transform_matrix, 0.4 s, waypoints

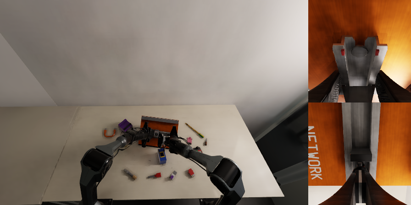R 379 -109 107, 63 -10 -77, 76 -11 64, 11. L 417 31 88, 48 -57 -66, 76 -11 64, 44. Camera -52 34 926, 67 -2 -74, -1 -100 2
right matrix: 0.145 0.765 0.628 0.379 0.989 -0.108 -0.097 -0.109 -0.006 0.635 -0.772 0.107; gripper: 0.011
left matrix: 0.442 0.757 0.481 0.417 0.813 -0.110 -0.572 0.031 -0.380 0.644 -0.664 0.088; gripper: 0.044

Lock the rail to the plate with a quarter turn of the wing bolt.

right matrix: 0.143 0.761 0.632 0.382 0.990 -0.113 -0.088 -0.109 0.005 0.638 -0.770 0.104; gripper: 0.000
left matrix: 0.441 0.757 0.482 0.417 0.813 -0.110 -0.572 0.031 -0.380 0.644 -0.664 0.088; gripper: 0.000
